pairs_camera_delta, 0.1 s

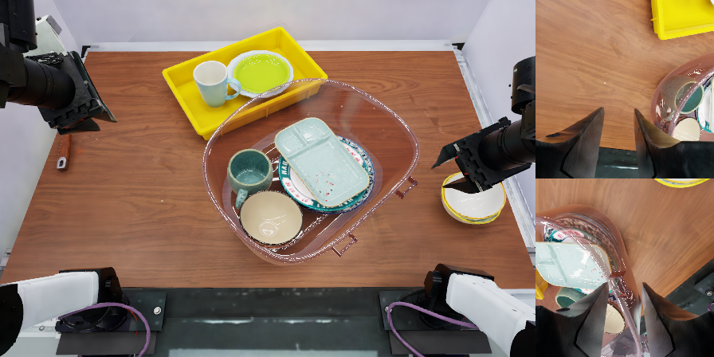R 308 -9 602, 3 17 99, 41 90 -17, 33. L -281 -102 594, 6 -8 99, 90 -42 -9, 29. Camera 722, -1 -51 -86

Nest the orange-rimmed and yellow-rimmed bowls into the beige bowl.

R: position x=+53 y=+31 z=+20 rotation rx=-2.5 ry=+13.2 rz=+14.7 grip=+5 | L: position x=+0 y=+0 z=+0 rotation rx=+0.0 ry=+0.0 rz=+0.1 grip=-1
